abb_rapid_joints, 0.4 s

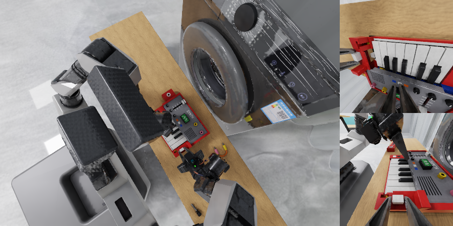R joints 19 109 -27 -29 36 -69, 236 -134 413, 0 71 -70, 100 1 0, 19. L joints -61 119 -49 -31 32 133, 265 -12 432, 50 -30 -81, -1 94 -35, 0. Camera 186 -105 1167, 13 19 -97, 83 -56 0
T_ROB_R: MoveAbsJ [19.4,108.6,-27.5,-28.5,36.4,-69.3], vmax, fine, tool0;
T_ROB_R: g_MoveTo 19.1;
T_ROB_L: MoveAbsJ [-61.1,119.2,-48.6,-30.7,31.9,133.0], vmax, fine, tool0;
T_ROB_L: g_MoveTo 0.0;

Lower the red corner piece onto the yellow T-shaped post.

T_ROB_R: MoveAbsJ [19.2,110.3,-27.3,-30.1,36.5,-69.4], vmax, fine, tool0;
T_ROB_R: g_MoveTo 5.8;
